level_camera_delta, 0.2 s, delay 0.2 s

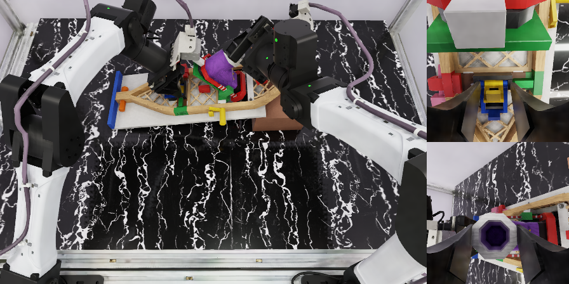R 60 526 485, -35 34 87, 70 71 0, 53. L -76 643 480, 71 71 -2, -2 -1 -100, 37. Camera 724, 1 89 45, 100 -1 0

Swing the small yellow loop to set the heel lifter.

R500500500500500500487 L481495500502498500501
